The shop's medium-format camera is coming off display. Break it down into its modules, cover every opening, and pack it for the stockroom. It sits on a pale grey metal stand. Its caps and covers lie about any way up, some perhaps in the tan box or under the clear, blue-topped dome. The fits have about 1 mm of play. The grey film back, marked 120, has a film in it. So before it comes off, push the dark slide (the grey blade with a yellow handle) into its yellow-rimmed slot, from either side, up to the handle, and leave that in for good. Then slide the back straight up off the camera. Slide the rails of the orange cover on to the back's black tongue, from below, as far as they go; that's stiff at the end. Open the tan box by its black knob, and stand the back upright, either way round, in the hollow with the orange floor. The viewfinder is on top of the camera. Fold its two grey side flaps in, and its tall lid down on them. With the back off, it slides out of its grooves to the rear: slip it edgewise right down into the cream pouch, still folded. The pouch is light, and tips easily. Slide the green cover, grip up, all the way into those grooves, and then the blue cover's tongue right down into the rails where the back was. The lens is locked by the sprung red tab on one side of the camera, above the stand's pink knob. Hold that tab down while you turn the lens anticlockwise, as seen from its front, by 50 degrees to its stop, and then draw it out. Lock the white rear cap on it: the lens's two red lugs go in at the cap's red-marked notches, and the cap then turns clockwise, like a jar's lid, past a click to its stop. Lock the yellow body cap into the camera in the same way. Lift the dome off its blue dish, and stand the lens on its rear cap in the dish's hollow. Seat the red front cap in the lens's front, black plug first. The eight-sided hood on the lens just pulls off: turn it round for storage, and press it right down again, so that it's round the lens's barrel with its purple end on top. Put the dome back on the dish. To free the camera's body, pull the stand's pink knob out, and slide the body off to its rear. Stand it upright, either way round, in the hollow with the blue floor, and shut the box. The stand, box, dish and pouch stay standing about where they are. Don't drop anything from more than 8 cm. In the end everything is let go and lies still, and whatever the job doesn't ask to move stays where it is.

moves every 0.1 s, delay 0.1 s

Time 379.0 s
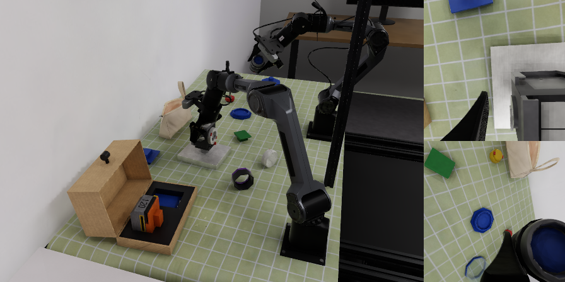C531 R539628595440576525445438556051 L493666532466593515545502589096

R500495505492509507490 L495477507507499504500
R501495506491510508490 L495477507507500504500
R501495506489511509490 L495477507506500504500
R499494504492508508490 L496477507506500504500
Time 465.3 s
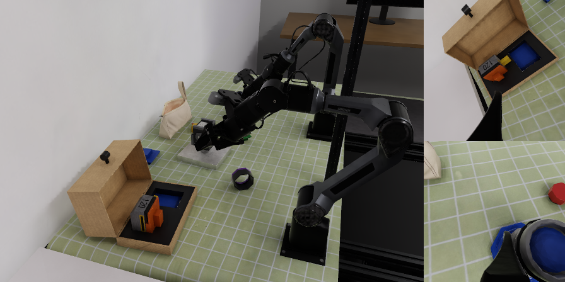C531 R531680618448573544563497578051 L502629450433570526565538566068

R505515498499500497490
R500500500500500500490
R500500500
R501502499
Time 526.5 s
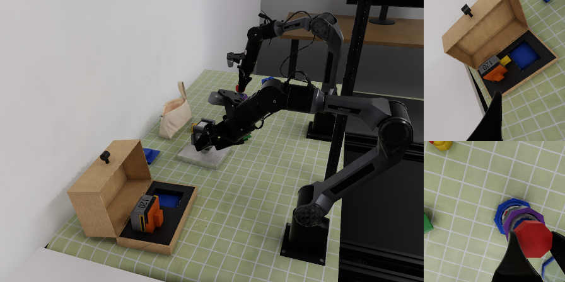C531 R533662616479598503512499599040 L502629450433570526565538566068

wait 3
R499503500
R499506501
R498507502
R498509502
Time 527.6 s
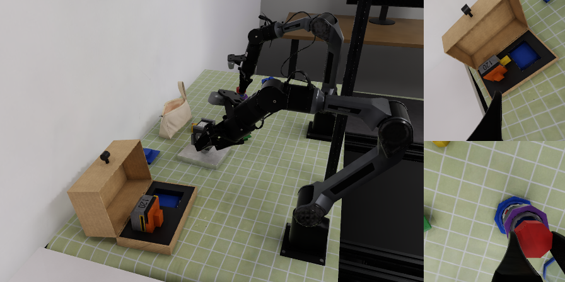C531 R534664616479598504512499599040 L502629450433570526565538566068

R497504502
R497504502
R497504502
R497504502
R498502501
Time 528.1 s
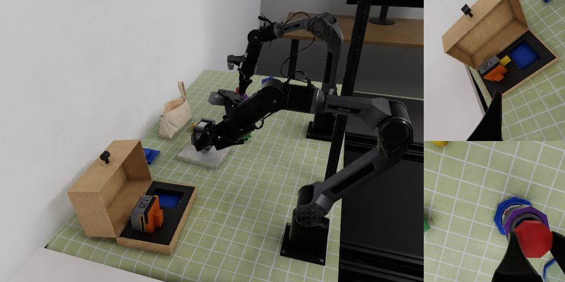C531 R534665616479598504512499599040 L502629450433570526565538566068

hold
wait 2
R499501501
R499503501
R499504501
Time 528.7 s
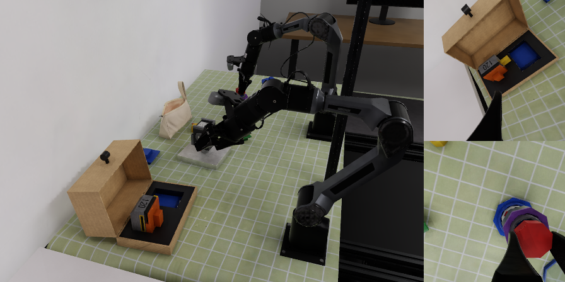C531 R533666617479598504512499599040 L502629450433570526565538566068

R499505500
R500506499
R500506499
R500506500
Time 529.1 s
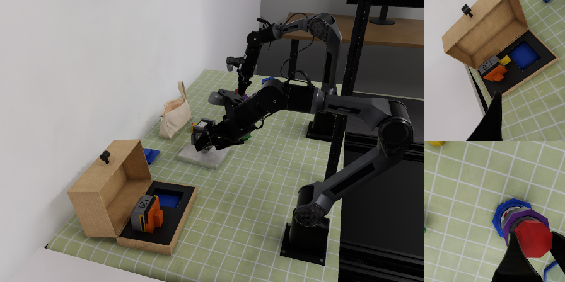C531 R533667617479598504512498599040 L502629450433570526565538566068

R500506500
R500506500
R500506499
R500505499
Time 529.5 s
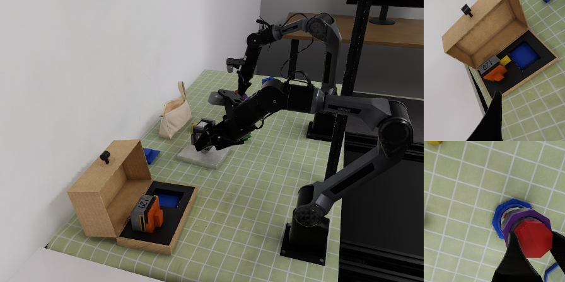C531 R533668617479598504512498599040 L502629450433570526565538566068

R501505499
R501505499
R501505499
R500500500
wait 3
R500501500500500500514
R500500500500500500512
R500500500500500500510
hold
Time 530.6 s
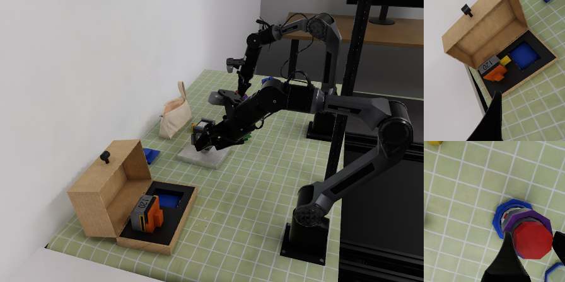C531 R533668617479598504512498599051 L502629450433570526565538566068

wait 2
R503487499
R506474499
R493471497504501506500
R479472495507501512500
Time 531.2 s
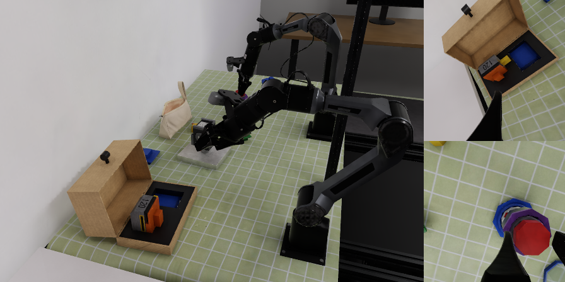C531 R533666616479598504511498599051 L502629450433570526565538566068

R466486492508502517505
R459496489508502519505
R462502489507502517500
R464506485505501517500
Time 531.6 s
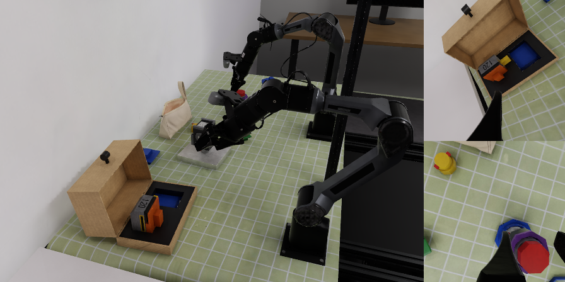C531 R523662614464592512512492599055 L502629450433570526565538566068

R464509481504500517500
R464513478503500517500
R475509484502500512500
R477509482500500511506
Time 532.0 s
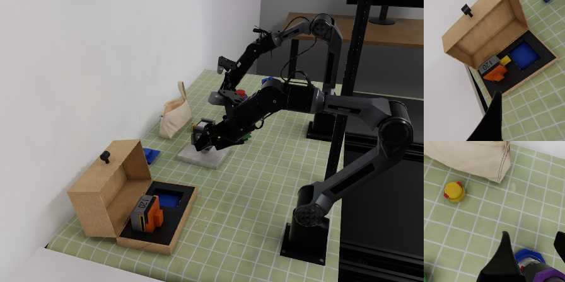C531 R512665609450585516513490599055 L502629450433570526565538566068

R477511476499498512506
R474514470498498514500
R480511477499498511500
R483511475497499511500
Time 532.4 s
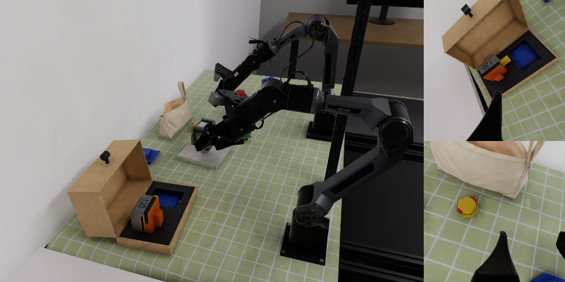C531 R504670600438577514511490599061 L502629450433570526565538566068

R484513471496498511500
R483516468495498511500
R487512473496498509500
R491511477497497507500
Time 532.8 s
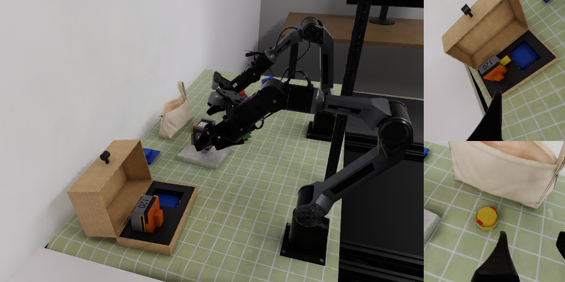C531 R499675593431571511510494599061 L502629450433570526565538566068

R494510480497498506500
R495511482496498505500
R496509484497498504500
R497507487497499504500
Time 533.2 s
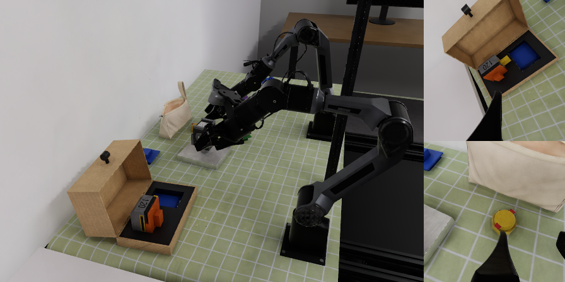C531 R496679585426567507507498600061 L502629450433570526565538566068

R497506489498499503500
R498505490498499502500
R498504491498499502500
R499504491497500502500
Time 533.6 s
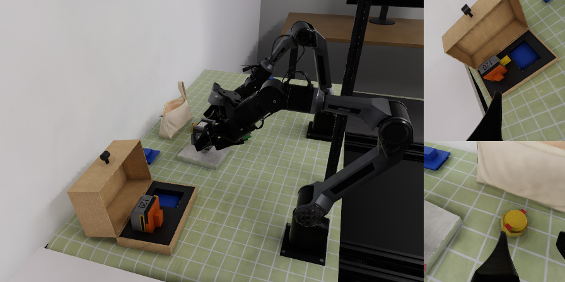C531 R495682582424565504505499600061 L502629450433570526565538566068

R499505491497499502500
R499503493
R500501496
R500500497
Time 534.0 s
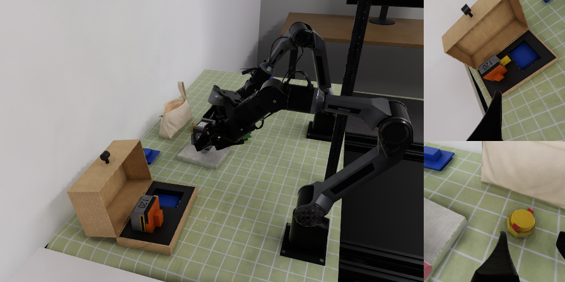C531 R494683580423564503505501600061 L502629450433570526565538566068

R500500498
R500500498
R500500498
R500499498
R500499498
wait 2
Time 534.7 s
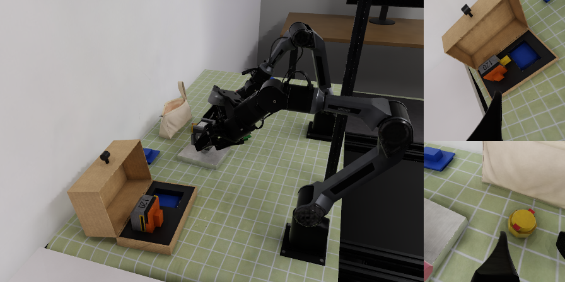C531 R494683580423564502504502600061 L502629450433570526565538566068

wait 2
R493505499
R487510499
R483511500500499501500
R485505500
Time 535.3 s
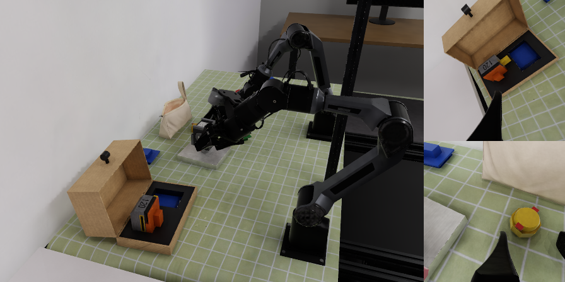C531 R493686579424565502504502600061 L502629450433570526565538566068

R486502500
R486501501
R487502501
R488501501
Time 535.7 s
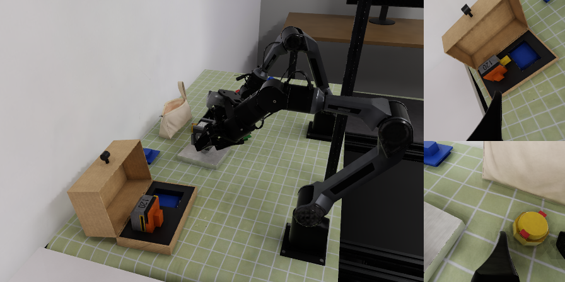C531 R489689579424565501503502600061 L502629450433570526565538566068

R490500501
R490499501
R489500501
R489500501
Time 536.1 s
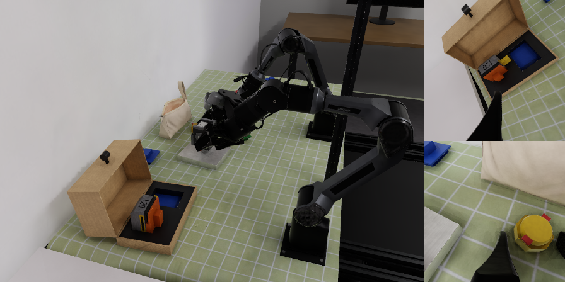C531 R487691579424565501503502600061 L502629450433570526565538566068

R492498501
R494496501
R495495501
R495495501
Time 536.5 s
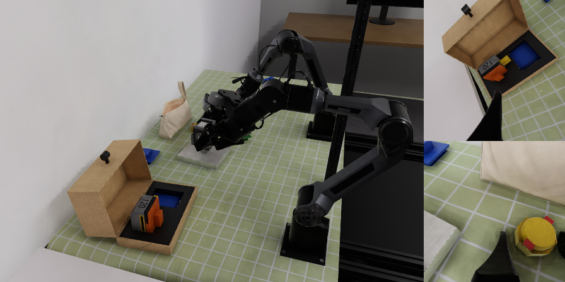C531 R486692579424565501503502600061 L502629450433570526565538566068

R495495501
R495496501
R496497501
R498498500
hold
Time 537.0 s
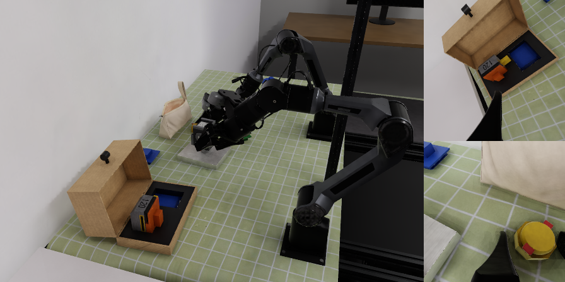C531 R485691579423564501503502600061 L502629450433570526565538566068

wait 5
R499499501500500500460
R499500501500500500460
R500500501500500500460
R500500501500500499461
